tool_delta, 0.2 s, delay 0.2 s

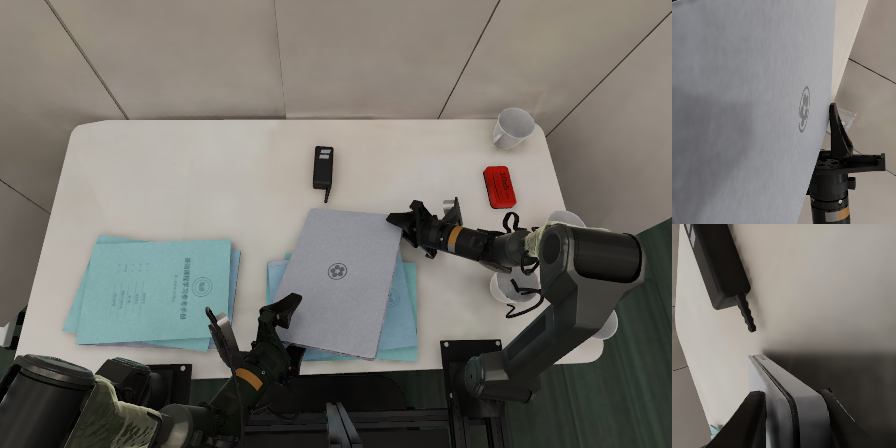R 170 795 339, -73 51 46, 39 86 -34, 20. L -32 735 118, 50 44 75, -12 -82 56, 100. Camera 864, 5 92 39, 100 -5 0

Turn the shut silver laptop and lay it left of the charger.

R492495513498498498489 L518499498501504503500
